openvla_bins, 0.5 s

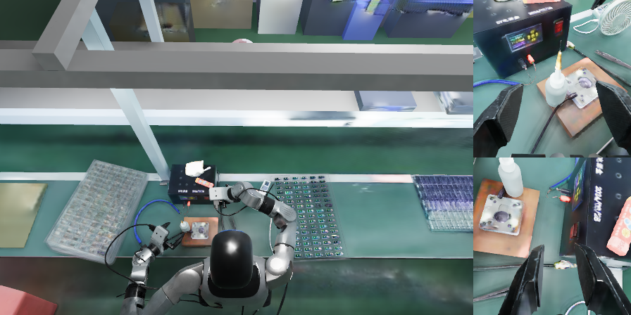R -90 176 1099, -68 33 66, -13 -93 34, 27. L -241 284 1050, 52 -44 73, 82 49 -29, 69. Camera 1186, 1 -50 -87

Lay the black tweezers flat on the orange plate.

147 165 139 150 128 59 81 128 128 128 128 128 128 219
